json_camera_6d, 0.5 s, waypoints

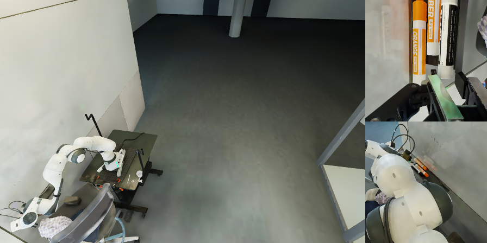R -1174 773 1384, -61 47 64, 77 55 32, 30. Camera 1608, 0 -76 -65
{"arm": {"position": [-1.174, 0.773, 1.384], "rotation": [0.199, -0.688, 0.698, 0.769, 0.551, 0.324], "gripper": 0.030}}

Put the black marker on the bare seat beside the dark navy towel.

{"arm": {"position": [-1.174, 0.772, 1.381], "rotation": [0.207, -0.686, 0.698, 0.766, 0.557, 0.320], "gripper": 0.030}}
